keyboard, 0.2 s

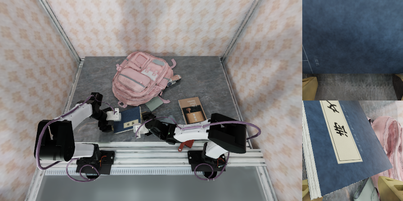R -50 784 313, -58 54 61, -5 -77 64, 57. L -242 836 317, 31 95 4, 12 0 -99, 84. Camera 849, 0 87 49, 100 0 0

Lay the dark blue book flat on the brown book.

R> d2 r6 w4 i1 e2 j1 x9 L> s1 x1
